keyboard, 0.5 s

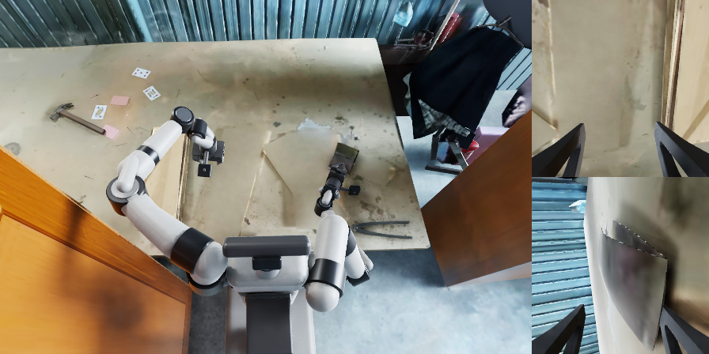R 304 1254 687, 41 31 86, -12 95 -29, 61. L -217 1009 592, -12 99 1, -99 -12 5, 57. Camera 1292, -1 89 46, 100 2 0

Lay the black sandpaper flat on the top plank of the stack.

R> d3 f3 w7 x7 L> x1
